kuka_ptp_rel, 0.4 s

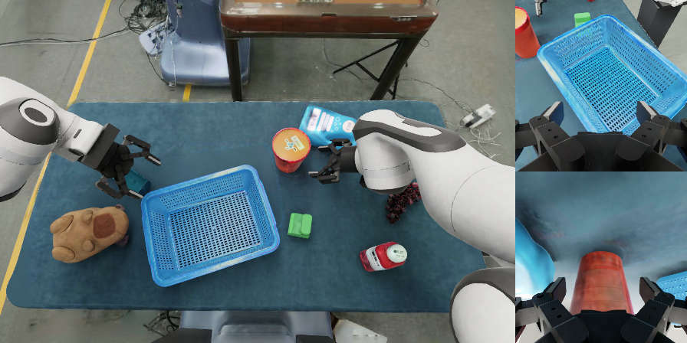R joints -24 31 22 -118 61 142 8, 617 -183 81, 25 66 -71, -93 35 1, 85. L joints 2 9 14 -120 -35 101 95, 483 260 228, -19 -62 -76, -96 29 0, 85. Camera 253 -31 859, 38 3 -92, 5 -100 -2

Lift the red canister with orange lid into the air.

R: PTP_REL {A1 2.77, A2 4.02, A3 0.04, A4 2.56, A5 1.63, A6 2.68, A7 -0.94}
L: PTP_REL {A1 0.02, A2 0.15, A3 -0.01, A4 0.27, A5 -0.02, A6 -0.18, A7 0.07}
